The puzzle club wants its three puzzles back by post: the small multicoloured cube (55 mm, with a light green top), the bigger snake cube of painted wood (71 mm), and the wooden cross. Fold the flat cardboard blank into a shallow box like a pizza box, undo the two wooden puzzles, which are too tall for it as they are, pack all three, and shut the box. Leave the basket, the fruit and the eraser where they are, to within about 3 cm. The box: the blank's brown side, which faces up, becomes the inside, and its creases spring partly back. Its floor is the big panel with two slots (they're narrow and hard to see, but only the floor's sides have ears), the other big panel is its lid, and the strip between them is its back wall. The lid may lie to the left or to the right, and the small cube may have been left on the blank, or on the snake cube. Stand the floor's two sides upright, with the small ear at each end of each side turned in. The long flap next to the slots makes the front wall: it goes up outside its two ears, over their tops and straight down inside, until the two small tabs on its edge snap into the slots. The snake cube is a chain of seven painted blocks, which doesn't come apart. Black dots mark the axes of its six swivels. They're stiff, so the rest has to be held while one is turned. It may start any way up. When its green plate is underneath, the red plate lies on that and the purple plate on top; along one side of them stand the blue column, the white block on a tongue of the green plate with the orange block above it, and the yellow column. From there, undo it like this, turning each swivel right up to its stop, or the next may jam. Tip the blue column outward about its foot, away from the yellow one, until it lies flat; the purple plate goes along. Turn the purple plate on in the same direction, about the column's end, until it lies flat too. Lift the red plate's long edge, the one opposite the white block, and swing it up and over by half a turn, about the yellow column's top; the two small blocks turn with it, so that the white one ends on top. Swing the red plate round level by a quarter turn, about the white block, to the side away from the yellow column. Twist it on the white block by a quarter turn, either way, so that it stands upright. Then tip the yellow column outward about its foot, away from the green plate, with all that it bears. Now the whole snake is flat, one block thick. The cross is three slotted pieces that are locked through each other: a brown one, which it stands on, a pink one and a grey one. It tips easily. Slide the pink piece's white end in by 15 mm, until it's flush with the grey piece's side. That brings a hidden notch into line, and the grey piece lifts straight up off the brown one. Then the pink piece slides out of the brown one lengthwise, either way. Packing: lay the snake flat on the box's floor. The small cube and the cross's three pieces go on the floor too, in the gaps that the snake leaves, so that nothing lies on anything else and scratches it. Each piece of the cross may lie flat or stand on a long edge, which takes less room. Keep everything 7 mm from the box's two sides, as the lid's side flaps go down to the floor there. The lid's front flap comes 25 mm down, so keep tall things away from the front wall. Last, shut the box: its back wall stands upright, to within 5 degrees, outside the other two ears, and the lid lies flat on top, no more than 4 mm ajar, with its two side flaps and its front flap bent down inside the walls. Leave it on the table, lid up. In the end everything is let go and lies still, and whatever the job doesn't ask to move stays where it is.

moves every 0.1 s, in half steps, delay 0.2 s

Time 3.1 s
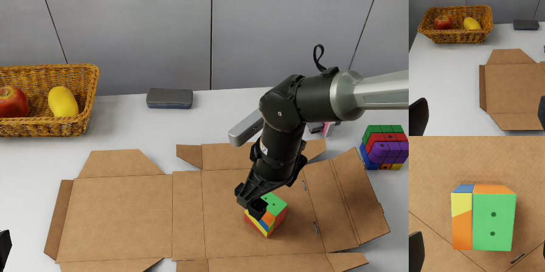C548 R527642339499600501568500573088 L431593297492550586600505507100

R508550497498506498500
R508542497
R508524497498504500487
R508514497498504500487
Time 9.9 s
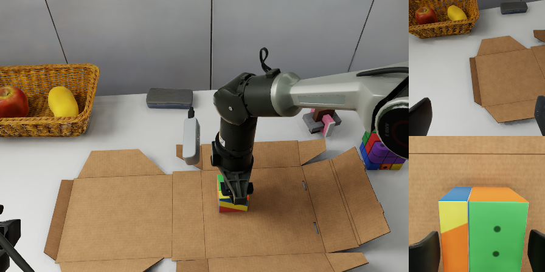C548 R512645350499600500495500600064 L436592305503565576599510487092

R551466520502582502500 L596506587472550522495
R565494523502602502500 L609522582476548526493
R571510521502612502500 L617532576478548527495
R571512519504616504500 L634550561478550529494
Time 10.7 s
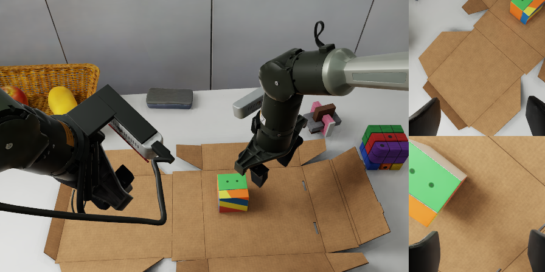C548 R531641354499600502585500552066 L473606327512590541566523429075

R545502511506574504500 L662620477488560533495
R526498508506540502500 L654636451490560533494
R512496507504518500500 L647646434492560534500
R506494506 L613626436494550528500
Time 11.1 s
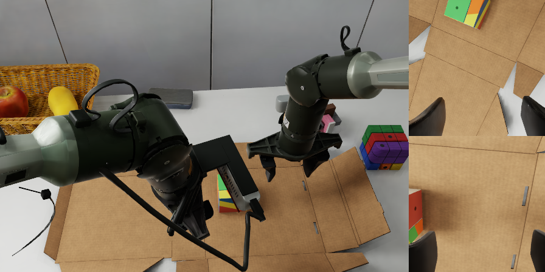C548 R539642354499600504599501510069 L496624324506595529538525411067

R504494506 L584600444497540520500
R504494506 L546554469499522510500
R504494506 L525520488502512502500
R504494506 L512502499
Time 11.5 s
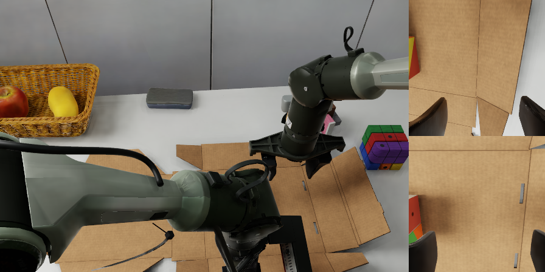C548 R539642354499600505600501505069 L513645313497597524508524403065

R502494504 L510498503
R502496504 L508498501
L508498501
L508500501
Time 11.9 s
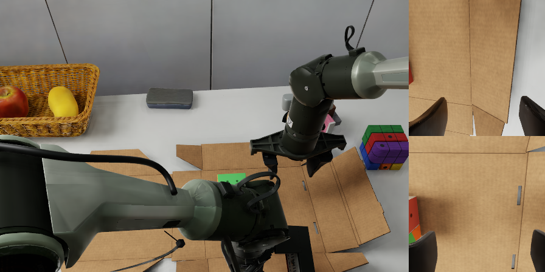C548 R540642355499600506600500506069 L514646313497597524505524403065

L506500500
hold
hold
hold
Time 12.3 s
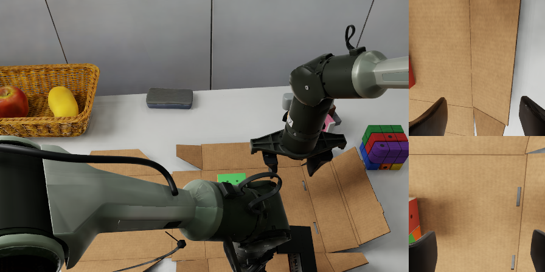C548 R540642355499600506600501506069 L515646313498597525504525403065

hold
R500518500 L500510500
R500534502 L500520500
R502568500 L500540500
R506600496 L496554500
R507600490 L492554497
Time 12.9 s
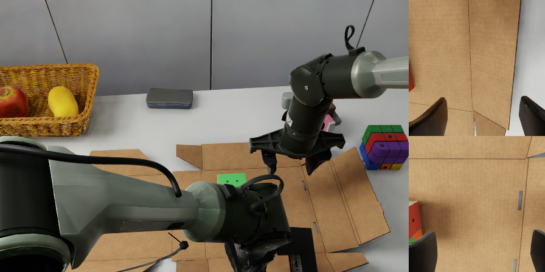C548 R539643356498600508600501506069 L516648313499597525503525403065

R507586490 L490544497
R505562492 L492526497
R505548492 L492512499
R505534490 L491506507
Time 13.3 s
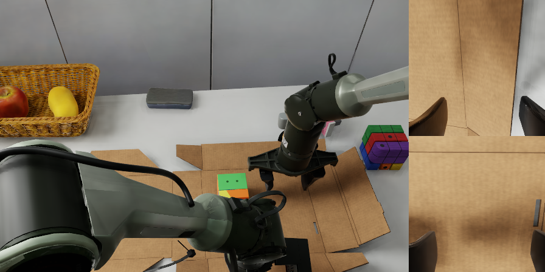C548 R540656356499600507600501506069 L516655313499597525503525403065

R505524490 L491502517
R505518490 L490490523494498504491
R505516488 L492476526488498501491
R505516488 L490470523482498501486
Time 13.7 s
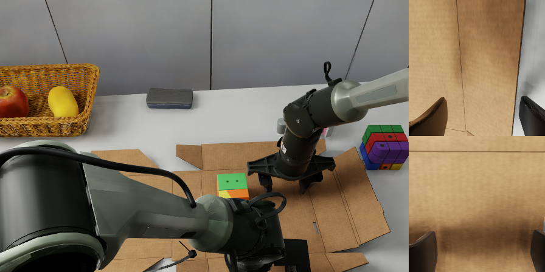C548 R540659357498600508600501506069 L516656315500597525502525403060

R505516488 L487472519480496503490
R505514490 L489474519478496500477
R502508494 L491478517476496500481
R503508492 L491490511478496500463
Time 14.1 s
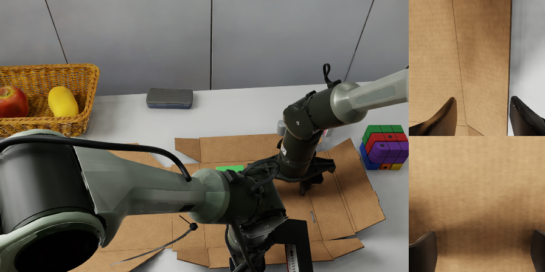C548 R540660356499600507600501506069 L516652318499599517501517401042

R503508492 L494500502482496499471
R503508492 L494504502488496499486
R503508492 L492506501494498502493
R503508492 L492508499496500502493
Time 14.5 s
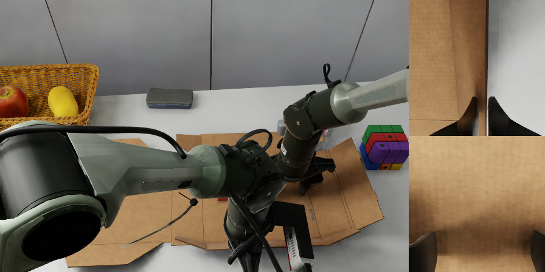C548 R540660356499600508600501506069 L516650319499600507503507400007

R503508492 L492508499496500502493
R503508492 L492508499
R503508492 L492508499
R503508492 L492506499
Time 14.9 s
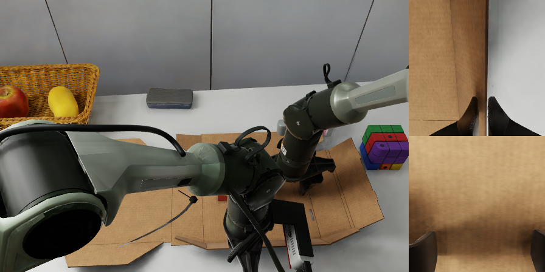C548 R540660356499600508600501506069 L516650319499600506503506400007

R503508492 L494506500
R503508492 L494506500
R503508492 L494506500
R503508492 L494506500
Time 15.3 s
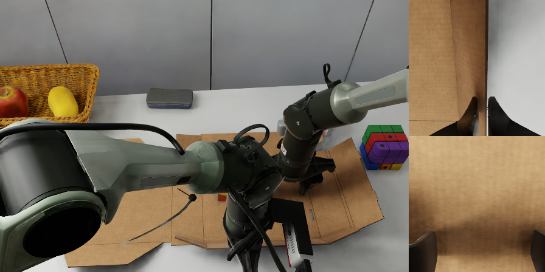C548 R540660356499600508600501506069 L516650319500600505503505400007

R503508492 L494506500
R503508492 L494506500
R503508492 L496506500
R503508492 L496506500
R503508492 L496506500
R503508492 L496506500
R503508492 L496506500
R503508492 L496506500
R503508492 L496506500
R503512492 L494506502500498502514
R503516492 L494506506500500502507
R503516492 L493506510500500502509
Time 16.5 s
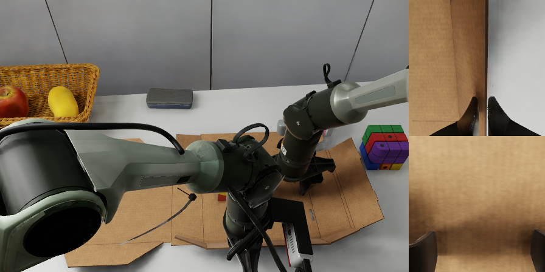C548 R540660356499600508600501506069 L516650319500600504503504400010

R503514492 L501490512
R503514492 L505484520506498496500
R503516492 L508482527512498495500
R503514492 L512474533511498493500
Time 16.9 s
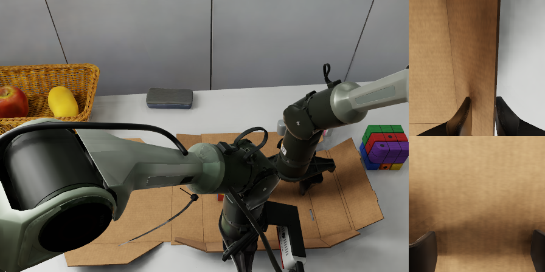C548 R540660356499600508600501506069 L513654320496600502502502400019

R503514492 L511470541507498492500
R503516492 L513472537503498492480
R503514492 L514476529501498492480
R503514492 L513480515500498494493
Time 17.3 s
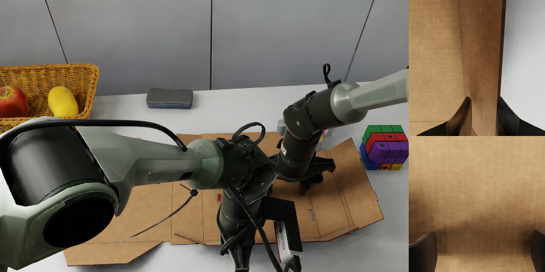C548 R540660356499600508600501506069 L513653324496600504503504400007

R503514490 L514484499
R503514492 L514484497
R503514490 L514484497
R503514490 L514484497
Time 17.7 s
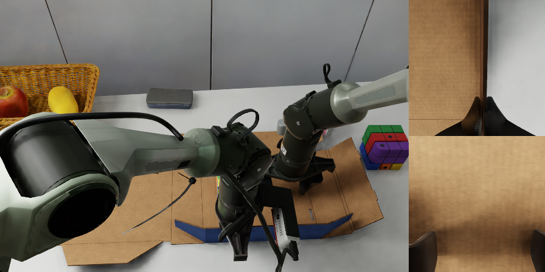C548 R540660357498600508600501506069 L513653327497600504503504400002

R503514492 L512486499
R503514490 L512486499
R503514490 L512486499
R503514490 L512488499
R503514490 L510488499
R503514490 L510488499
R503514490 L510490499
R503514492 L508490501
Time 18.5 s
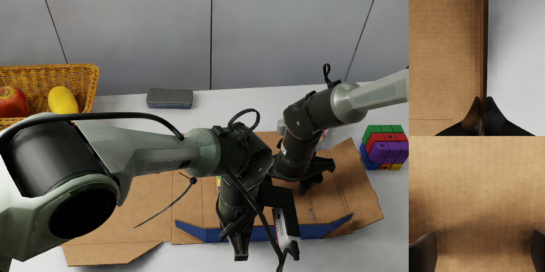C548 R540660357499600508600501506069 L513653326497600503503503400002

R503514490 L506492500
R503514490 L506492500
R503514492 L506492500
R503514492 L504492500
R503514492 L504492500
R503514490 L504494500
R501514492 L504494500
R501514492 L504494500
R503514492 L502496500
R503516490
R501516490
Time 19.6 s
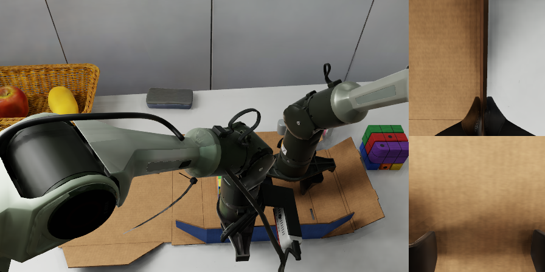C548 R540660357499600508600501506069 L513652326497600503504503400002

R501516492
R501516490
R503500492
R503482492
R521456513496502500483 L496500496
R542432533496502500483 L490506493
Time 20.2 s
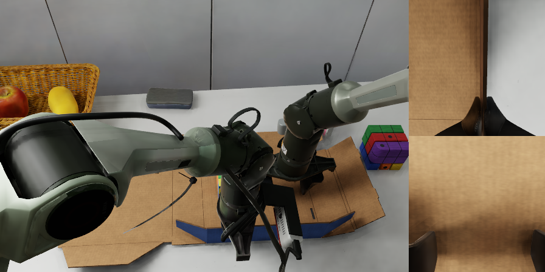C548 R540659357499600508600501506069 L514651326498600503505503400003

R553418522498500500478 L481514483
R556408504502500502486 L464526473500502506498
R555414464504498502482 L450536468497500510498
R557424430502498502488 L446538466497498512498
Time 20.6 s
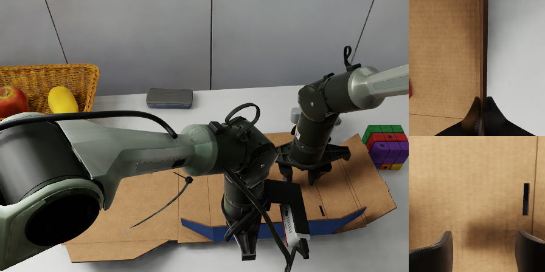C548 R548653359500600505600499504042 L516647324503600505504505400002

R539440402502498502486 L444536468495496512498
R517452393502500502491 L444536468495496512498
R500466386502500502488 L442536468497496514498
R488476383502500504491 L442536466497494514498
